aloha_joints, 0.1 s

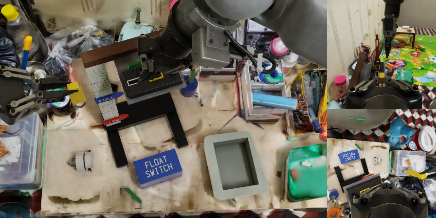R joints 49 49 -64 100 14 31 -69, 434 -5 472, -1 43 -90, -2 90 43, 0. L joints -7 -7 41 -115 -68 15 44, 423 111 476, 25 -87 -42, -96 -28 0, 12. Camera 121 -30 1148, 36 -2 -93, -4 -100 0
[-0.120, -0.115, 0.720, -1.999, -1.183, 0.269, 0.769, 0.12, 0.846, 0.861, -1.124, 1.753, 0.249, 0.535, -1.206, 0.00]

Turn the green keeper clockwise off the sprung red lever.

[-0.120, -0.115, 0.720, -1.999, -1.183, 0.269, 0.769, 0.00, 0.847, 0.857, -1.126, 1.760, 0.245, 0.532, -1.205, 0.01]
